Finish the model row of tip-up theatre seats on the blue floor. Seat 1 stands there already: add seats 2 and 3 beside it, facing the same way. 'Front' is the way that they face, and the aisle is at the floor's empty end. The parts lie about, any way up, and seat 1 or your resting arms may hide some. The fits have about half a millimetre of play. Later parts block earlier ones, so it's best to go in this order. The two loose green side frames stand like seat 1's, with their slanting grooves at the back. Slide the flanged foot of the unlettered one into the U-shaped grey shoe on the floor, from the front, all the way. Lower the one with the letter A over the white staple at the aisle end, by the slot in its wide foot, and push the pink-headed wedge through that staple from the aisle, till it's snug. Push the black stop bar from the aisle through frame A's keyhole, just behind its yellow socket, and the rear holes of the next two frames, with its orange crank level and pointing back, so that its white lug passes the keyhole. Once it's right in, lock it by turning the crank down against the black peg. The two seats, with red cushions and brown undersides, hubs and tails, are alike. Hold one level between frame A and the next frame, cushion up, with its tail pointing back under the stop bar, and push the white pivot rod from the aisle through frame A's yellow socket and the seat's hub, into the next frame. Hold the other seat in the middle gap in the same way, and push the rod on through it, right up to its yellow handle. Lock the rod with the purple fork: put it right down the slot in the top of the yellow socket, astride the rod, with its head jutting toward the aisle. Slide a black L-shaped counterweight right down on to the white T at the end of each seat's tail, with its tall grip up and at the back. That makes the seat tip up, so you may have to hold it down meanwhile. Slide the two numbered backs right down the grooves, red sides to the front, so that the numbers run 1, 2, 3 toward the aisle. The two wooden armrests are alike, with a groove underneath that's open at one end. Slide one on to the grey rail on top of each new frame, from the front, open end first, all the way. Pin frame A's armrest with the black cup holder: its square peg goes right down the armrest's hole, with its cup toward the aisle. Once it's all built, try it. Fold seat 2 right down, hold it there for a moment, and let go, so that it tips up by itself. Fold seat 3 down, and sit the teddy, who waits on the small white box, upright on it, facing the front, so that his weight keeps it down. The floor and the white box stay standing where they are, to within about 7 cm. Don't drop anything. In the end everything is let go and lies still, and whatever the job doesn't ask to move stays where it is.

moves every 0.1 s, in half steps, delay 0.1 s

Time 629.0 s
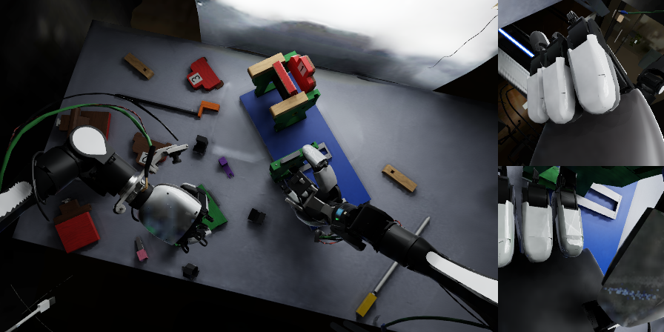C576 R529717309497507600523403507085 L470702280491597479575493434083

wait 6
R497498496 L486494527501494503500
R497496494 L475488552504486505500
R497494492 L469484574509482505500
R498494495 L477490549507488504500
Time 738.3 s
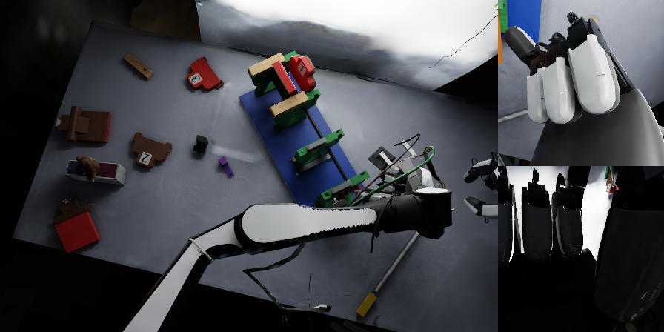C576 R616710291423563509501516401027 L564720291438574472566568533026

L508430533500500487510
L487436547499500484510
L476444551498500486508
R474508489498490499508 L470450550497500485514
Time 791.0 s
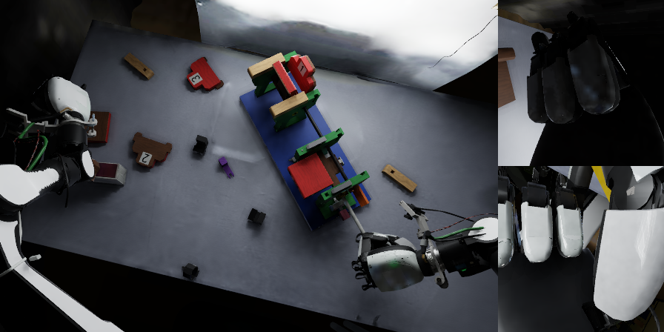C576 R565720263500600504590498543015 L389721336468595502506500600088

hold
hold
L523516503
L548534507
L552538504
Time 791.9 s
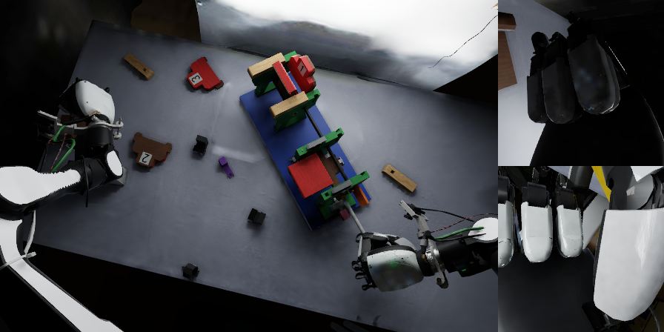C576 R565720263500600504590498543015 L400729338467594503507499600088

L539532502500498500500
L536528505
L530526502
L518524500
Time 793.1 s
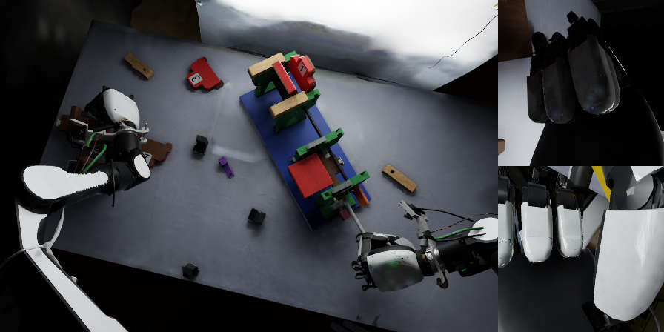C576 R565720263500600504590498543015 L410741339467594502506500600088

L498502499500500500460
L497500501500500500460
L497500501500500500460
L497500501502500501460
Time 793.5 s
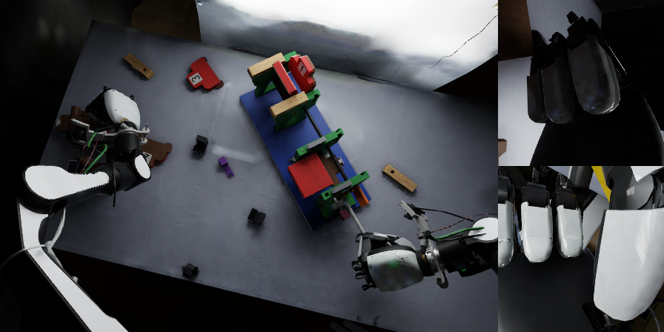C576 R565720263500600504590498543015 L410741339467594502506500600074

L498500499502500501460
hold
hold
hold
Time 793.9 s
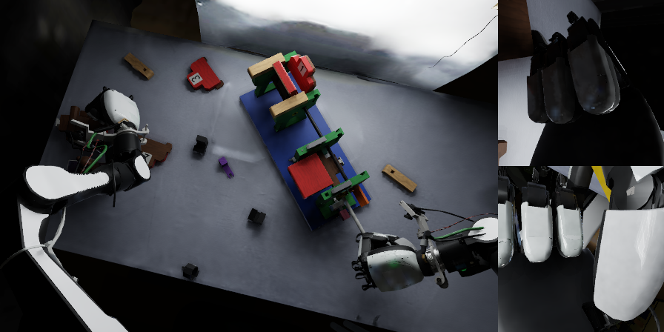C576 R565720263500600504590498543015 L409741339467594503506499600074

hold
R500500500500500500519 L501474498
R500500500500500500519 L503446499498500499490
R500500500500500500515 L528438503495506488490
R501500498500498500509 L549442505491510478490
R500500500500498500506 L538464501493508483490
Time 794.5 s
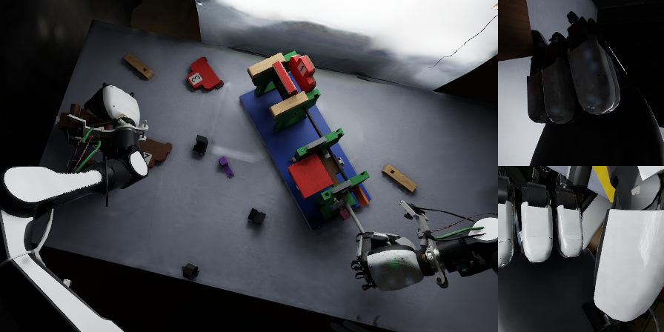C576 R565720263500600504590498543022 L413734338472596500508502600074

R498500499500500500505 L546478494491510482490
R498500499500500500505 L560482488488512476490
L551484493490510479490
R498494499 L548480491490512479490
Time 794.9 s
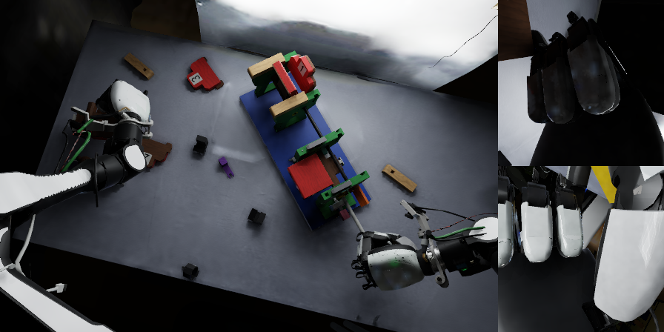C576 R566720264501600504590498543024 L423730336486599494516508598074

R499490497 L557478486489514474490
R498492499 L548480491492510480490
R500476500 L548480486490510479490
R500458500 L559478481489512474490
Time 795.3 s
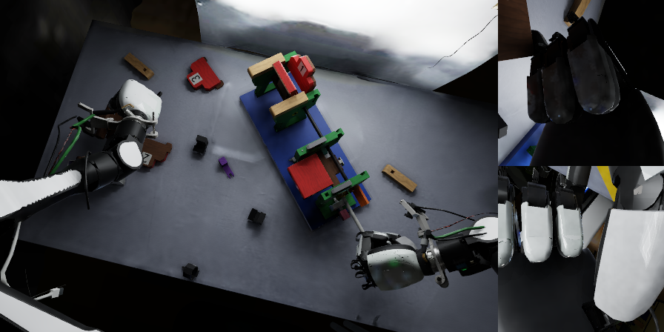C576 R565719264501600504590497543024 L433728334500599488525512596074

R497458501 L548478486490510479490
R493462505509498505508 L549478485490512479490
R488464510512498506508 L558476478489512474490
R488470510512498508507 L548478482492510480490
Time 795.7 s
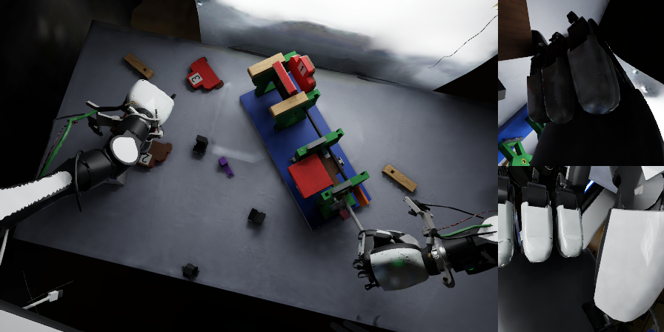C576 R564712265500600507590497544026 L443724330514597479534515593074

R484480514517498511514 L550478481490512479490
R476488519521498511513 L559476477489512474490
R481494515516498508510 L550478481491510478490
R480494517518498509516 L549478480490512479490
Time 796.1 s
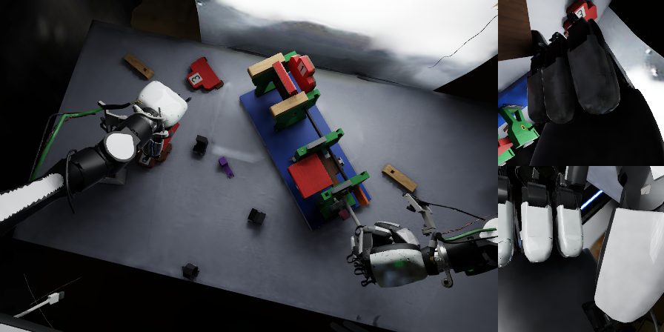C576 R560707268491598519589499545034 L454720326527592471543516589074

R475490518523498512514 L557474478490514477490
R477494515518498509511 L552476482491512478490
R476496512516496508516 L554476478491512478490
R473490518521496511514 L558472476490512477490
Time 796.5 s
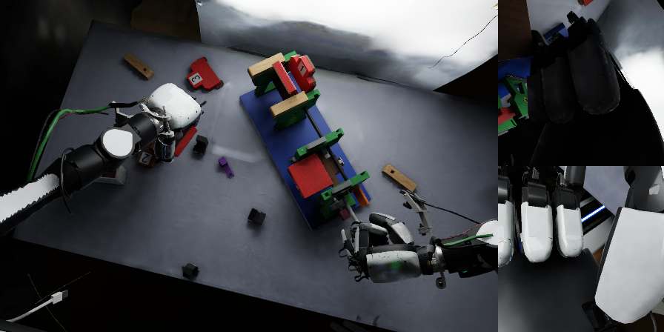C576 R556705272484593534589498546045 L464716322537585462553515584074

R475492514517498511511 L551474479490512479490
R476494512517498511516 L554474478489512478490
R472492515521498511514 L559470477488512476490
R476494512518498509511 L556472479489512478490
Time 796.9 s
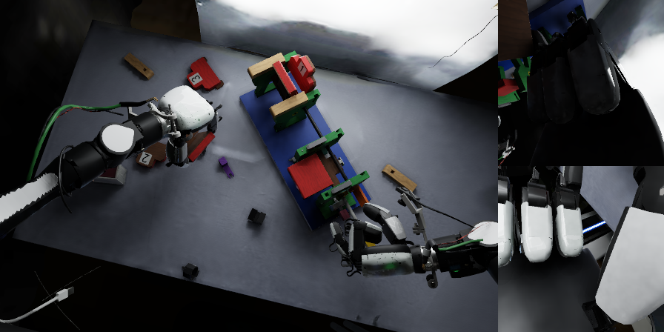C576 R552702276476585548588498548057 L474712317545575452561513578074

R474494511518498509516 L557472478489512478490
R471492512521498511514 L559468477487512477490
R474494511518498509511 L557468478489512478490
R473496509518498509515 L558468478490514479490
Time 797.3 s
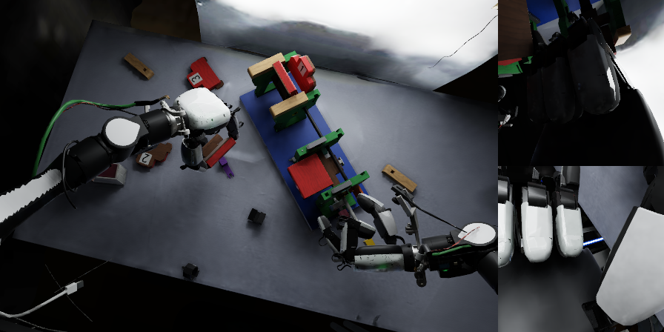C576 R547700279469574560587497548068 L485706312552563442569510572074

R474492511521498511514 L559466477487512477490
R475496509518498509510 L558466478487512477490
R473496509518498509513 L558464478488514480490
R472492510520500510511 L559462477486514479490
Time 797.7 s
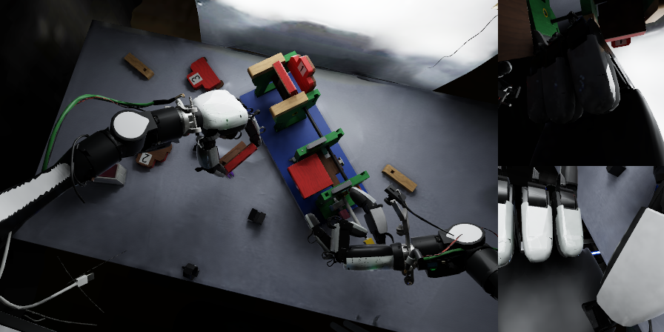C576 R542697281463562570587496549079 L496700307554550433576506565074

R475494509518500509509 L559462477488514480490
R474494507520500510508 L559462477488514480490
R474494507520498510506 L562458476486514479490
R472496506518498509505 L559456477486514479490
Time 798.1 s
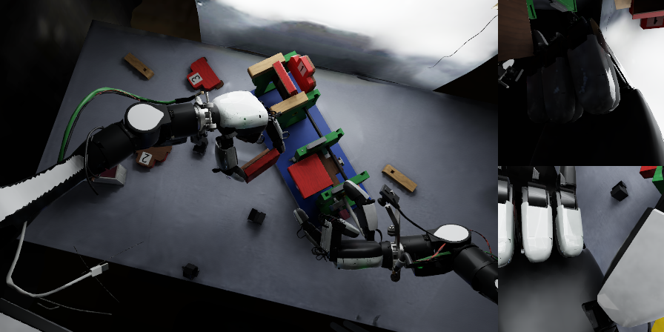C576 R538694283459547578587495548086 L507693303553537424582502558074

R474494507518500509500 L555458477488514480490
R478496504514500507500 L549462480489512483490
R481498502512500506500 L540470484491508486490
R486500502509500505500 L533474488492506489490
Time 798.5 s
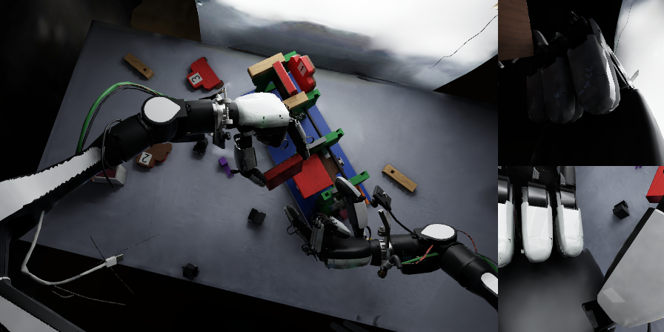C576 R533692284457534584588494548087 L517687298550524417586497551074

R487502503507500504500 L525478491493506492490
R490500502505500503500 L520480492495506493490
R488498501507500504500 L513486496498504495490
R486496502511500506500 L507492499
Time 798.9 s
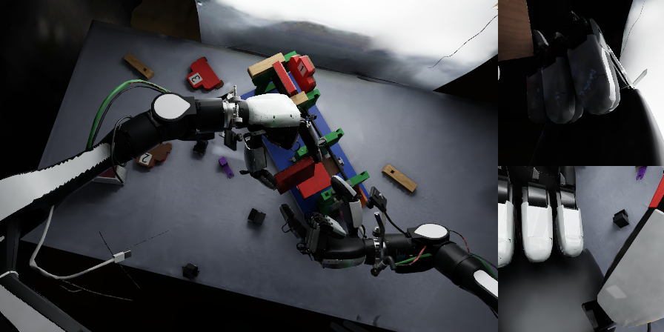C576 R531692284456527586588493547087 L521684296548518414588495548074

R486498502511500506500 L502494501
R486498502511500506500 L502494501
R486498502511502506500 L502494501
R487500503506502505500 L502494501
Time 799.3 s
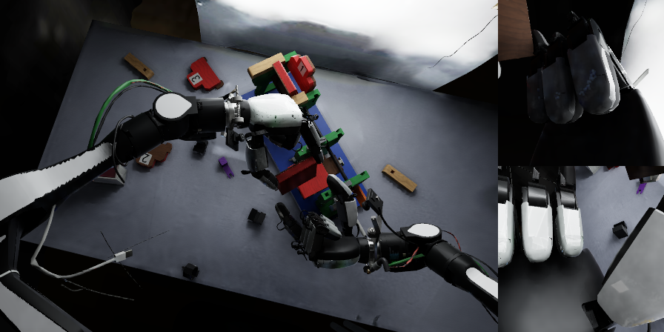C576 R529690285456518588588492546087 L521683296548518414588494548074

R491504500 L500496500
R496502500
hold
hold
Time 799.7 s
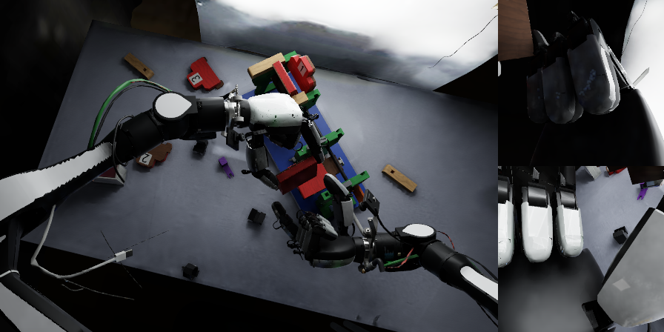C576 R528690285456515588589493546087 L521683296548517414588494548074

hold
R495502513500496500500
R493500523500494500500
R493496521
R493496519
R492498516
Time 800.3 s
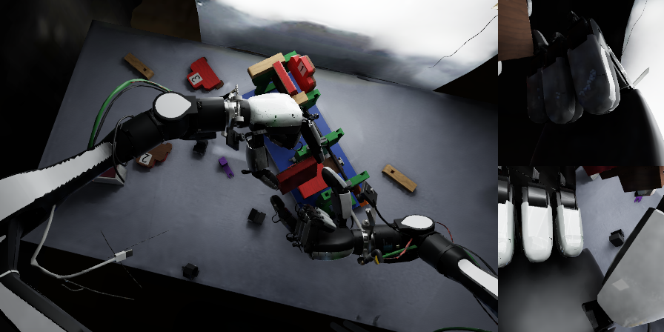C576 R527690289454516588588493547087 L521683296548517414588494548074

R492498516
R494498508
R494498508
R492498512
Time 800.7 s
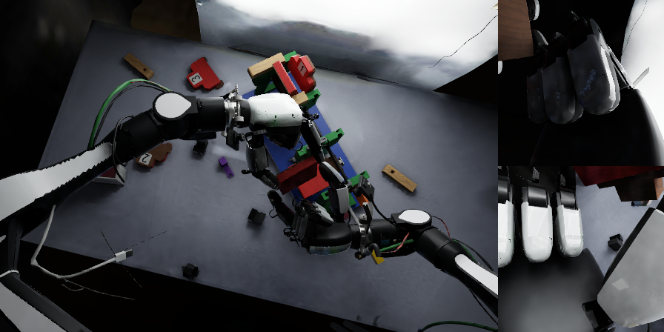C576 R526690291454515587588493548087 L521683296548517414588494548074

R491496513
R493498510
R495498504502498501460
R499500502500498500460
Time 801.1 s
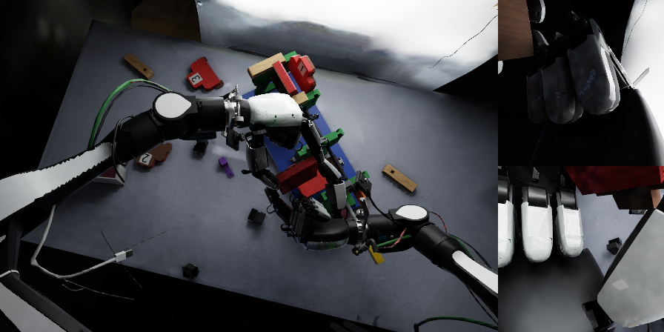C576 R524689293454515587588493548083 L521683296548517414588494548074

R499500502500500500460
R498500499500500500460
R498500499500500500460
R498500499500498500460
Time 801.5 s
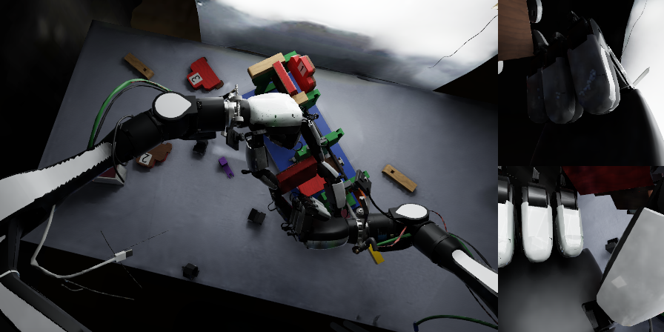C576 R525689293454515587588493548075 L521683296548518414588494548074

hold
hold
hold
hold
L500500500500500500523
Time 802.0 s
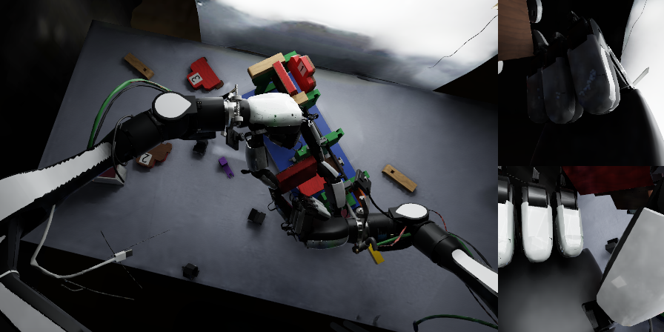C576 R525689293454515587588493548074 L521683296548518414588494548074

L500500500500500500523
L500500500500500500520
R501498503 L500500500500500500512
R503496504 L500500500500500500508
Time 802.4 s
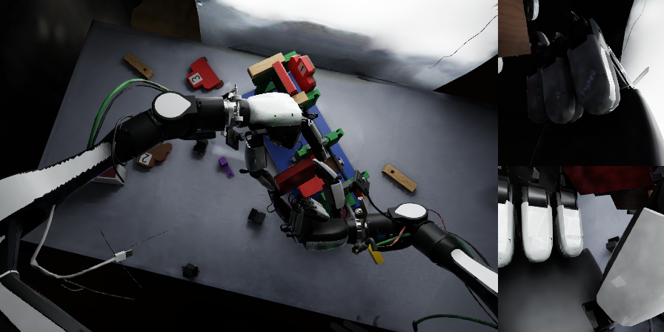C576 R524690293453516587587492549074 L521683296548518414588494548085

R504498502 L500500500500500500506
L500500500500500500505
L500500500500500500505
hold
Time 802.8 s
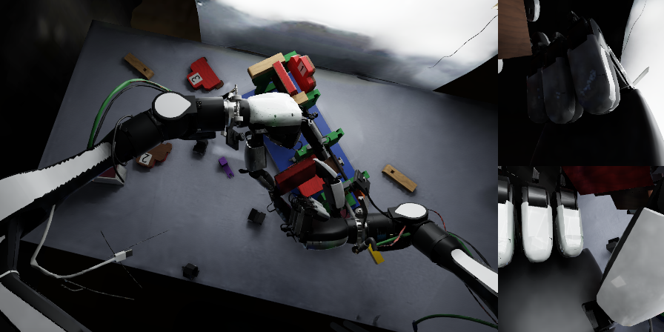C576 R524690293453515587587493549074 L521683296548518414588494548088

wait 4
L489494521
L477488540
L474492563504490500500
L476500573504482500500
L490518567505472503491
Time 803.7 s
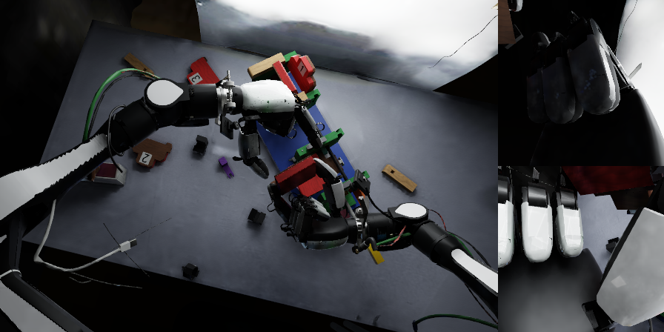C576 R524690293453515587587493549074 L518681303550517415587493550088

L502532562505464503491
R505500478492510489490 L514542548503462506484
R510500455487520477490 L522546536499464511486
R511496440485522472490 L526544525494466515480
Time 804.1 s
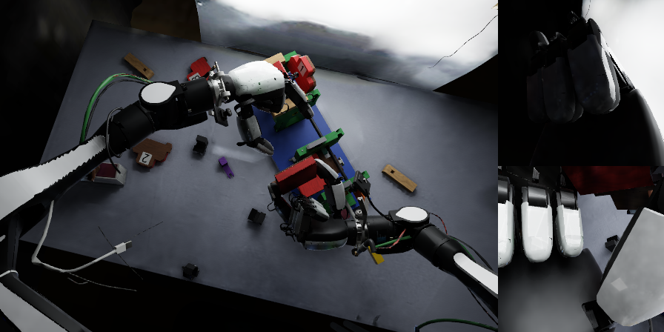C576 R525690292458520589589490544074 L519686316569522431572491569078

R509496439483524471490 L527544516490468520486
R504498444482526473490 L523542503487476525481
R501500446482524473490 L518538496484482530486
R494506450482524473490 L507530486479490532484
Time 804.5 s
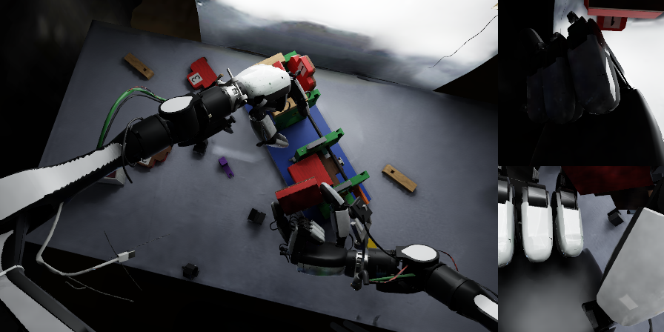C576 R526691282478537590592478531074 L523694321578530446556504583056

R493510458484526474490 L502522474468494531489
R487516464481526476490 L493518465469498529490
R483522467480524478490 L483516467475500530493
R482528479482524479490 L476512460474502529494
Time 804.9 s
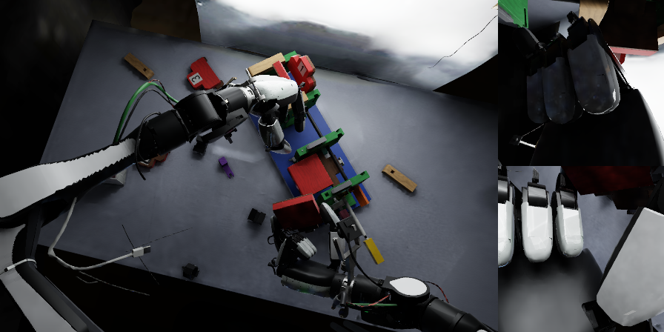C576 R525695275502551586592466518074 L522698315573536442550530581042

R479534489481526481490 L471510456474504529500
R473542509479526484490 L469506450472506528500
R468542519480522490490 L471504451475506527500
R469528516488512494490 L481502468484502519500
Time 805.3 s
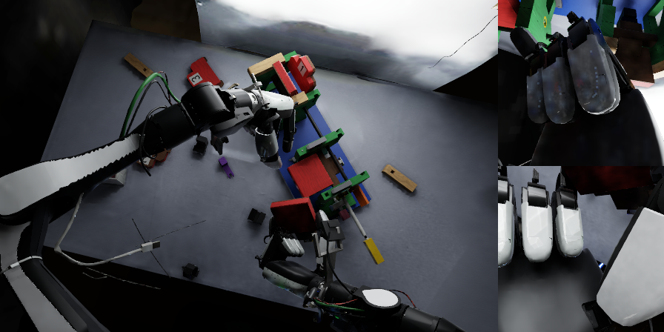C576 R524703275526562574590456505074 L516700306564538433544554572038

R471516521493506496490 L487502477489502512500
R477514527494508499490 L488500480491502509500
R481510528494508499490 L490500481491502509500
R481508524496506500490 L489500486494502508500
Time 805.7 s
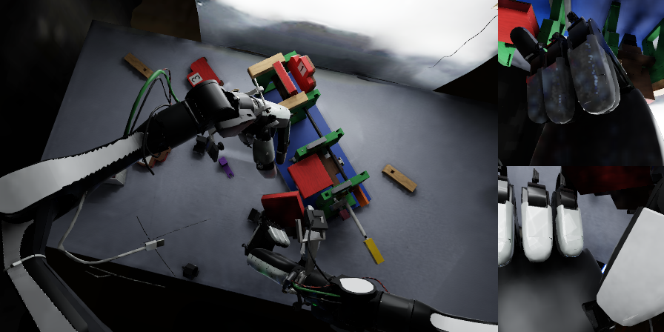C576 R520707279532567567589455502074 L514700302560537429539563567038

R484506519498504499490 L493500487495502506500
R487504516498504499490 L494502490495502504500
R488504514496504500490 L494502490495502504500
R490504515498504499490 L493502492497502505500
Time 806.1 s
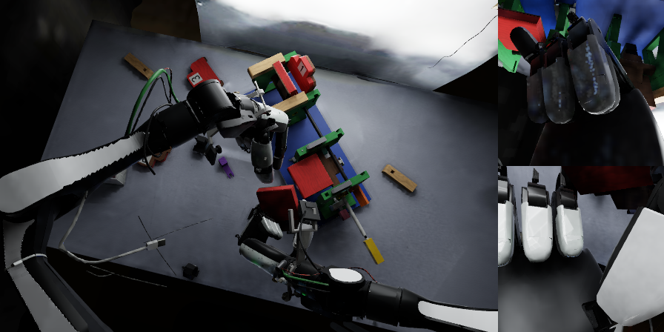C576 R517708282535569563589455500074 L512700299558537427538567564038

R490504515498504499490 L493500492497502505500
R492504512 L497500494
R494500508 L498500495
R496498503
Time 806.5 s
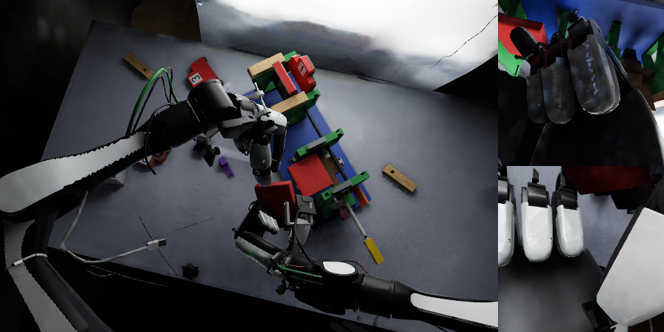C576 R516709284537570561589454499074 L511700298557537426536569563038

hold
hold
hold
hold
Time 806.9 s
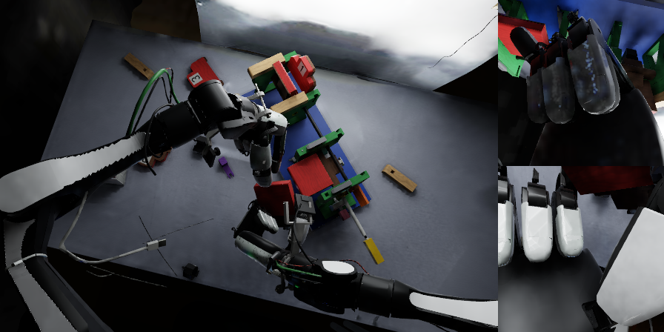C576 R516709284537570561589454499074 L511700298556537426537569563038

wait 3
L504510488497500501500
L507520477495500502500
L507520477
L507518479
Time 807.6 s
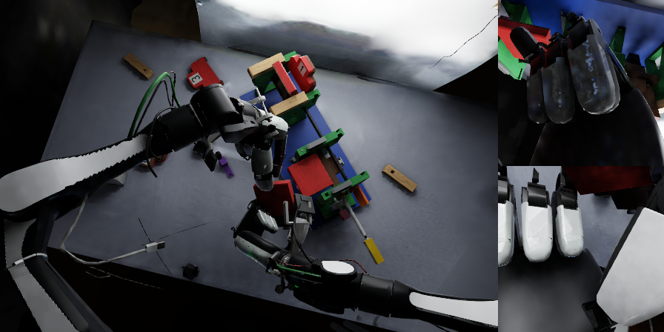C576 R516709285537570561589455499074 L512702295557536426536571561038

L507514483
L504514484
L501510489
L501508489
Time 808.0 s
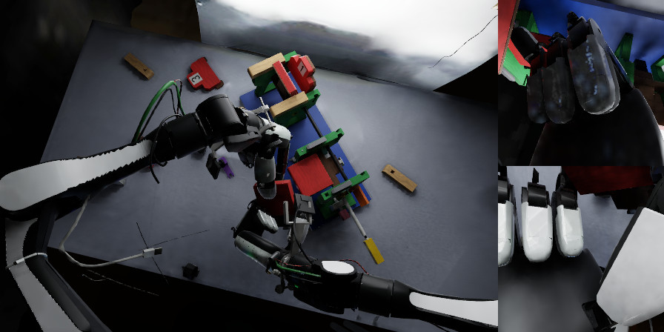C576 R516709285537570561589455499074 L513704292556535425536571561038

L503510490
L502510488
L502510488
L502508492499500502464
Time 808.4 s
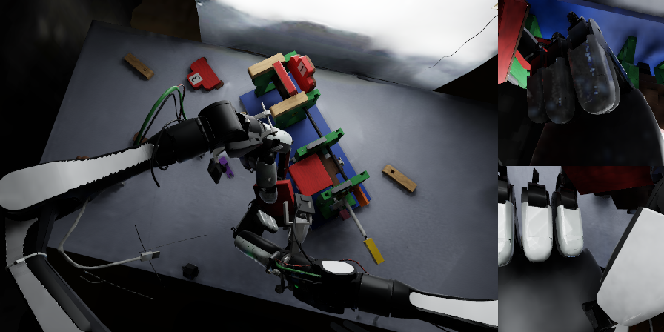C576 R516709285537570561589455499074 L514705290556536425536571561038

L500506496499500502464
L498504499500500500478
L498502499500500500486
L498502499500500500486
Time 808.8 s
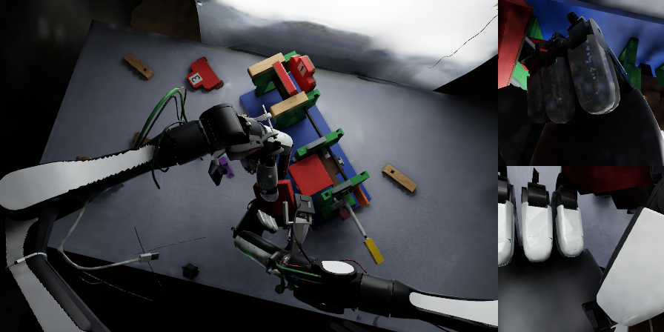C576 R515709285536570562589455499074 L514706289556536425536571561017

L498502499499500502486
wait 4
R500500500500500500523
R502500501500500500523
R502500501500500500520
R500502500500500500511
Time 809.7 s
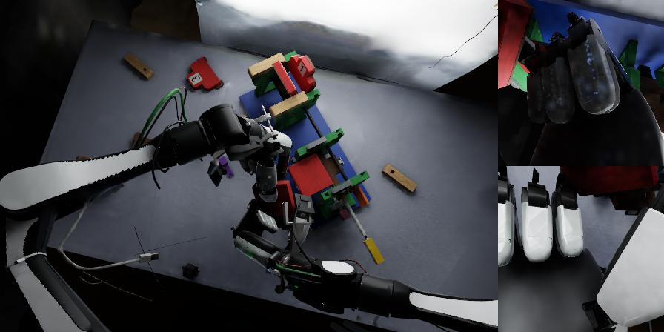C576 R515709285536570562589454499083 L513706289556536425535571560017

R500500500500500500508 L504498502
R500500500498500499506
R502502501498500499505
R500500500
